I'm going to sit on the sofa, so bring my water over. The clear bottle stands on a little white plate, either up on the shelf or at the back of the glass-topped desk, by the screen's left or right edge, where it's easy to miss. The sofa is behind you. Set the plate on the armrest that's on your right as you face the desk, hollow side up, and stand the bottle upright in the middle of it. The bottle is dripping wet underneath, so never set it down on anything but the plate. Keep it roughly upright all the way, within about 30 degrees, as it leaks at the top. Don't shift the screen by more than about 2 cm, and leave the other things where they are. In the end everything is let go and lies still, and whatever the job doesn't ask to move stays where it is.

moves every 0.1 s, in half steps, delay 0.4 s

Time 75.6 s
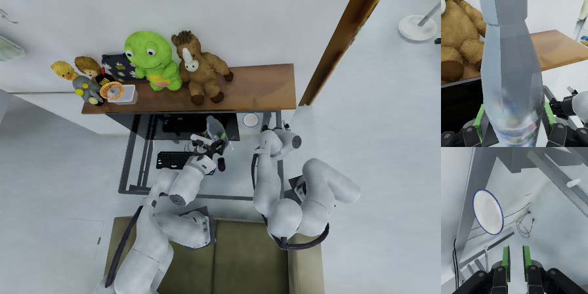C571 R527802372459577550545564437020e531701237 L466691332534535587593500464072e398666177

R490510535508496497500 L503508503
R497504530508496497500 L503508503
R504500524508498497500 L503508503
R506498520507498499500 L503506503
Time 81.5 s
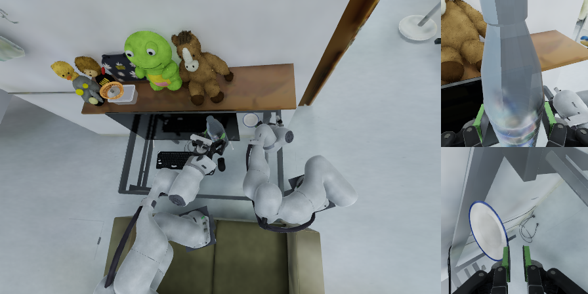C571 R520815385457575551547567442020e519713252 L466691332534535587593500464072e398666177

R496506505
R491508511
R486510516
R486510516
R485510519
R487510525
R487512529
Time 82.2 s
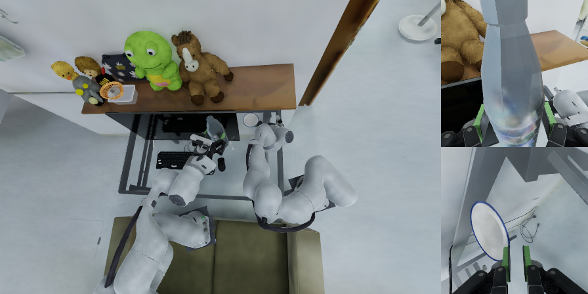C571 R520814385457574552547567443020e519713252 L466691332534535587593500464072e398666177

R488512532
R492512527e489506528
R496512523e491506524
R499512517
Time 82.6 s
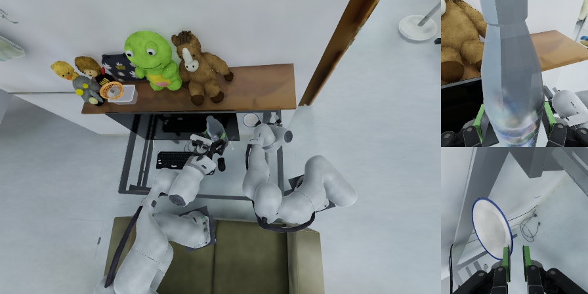C571 R518814386456574551547568443020e519713252 L466691332534535587593500464072e398666177

R499512513
R497512512
R498512510
R498512508
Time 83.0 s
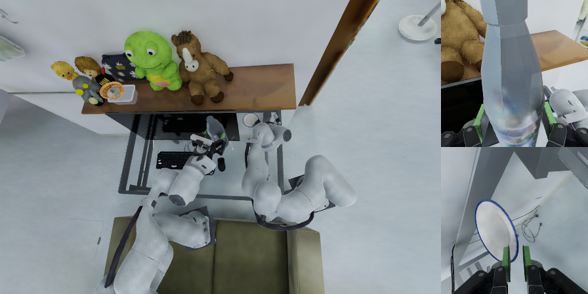C571 R517814388456573552547568443020e518713254 L466691332534535587593500464072e398666177

R500510504
R502508501
R502508496
R502508496
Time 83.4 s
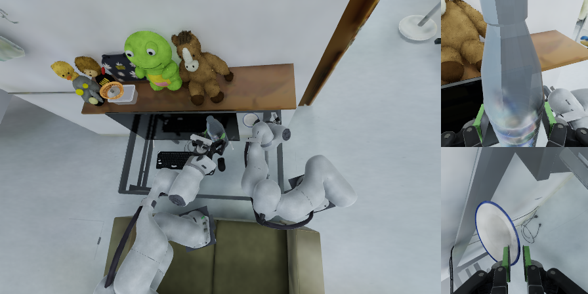C571 R517815389457574551548567443020e518713256 L466691332534535587593500464072e398666177

R502508496
R502508496500500500480
R502508496500500500480
R502508496500500500482
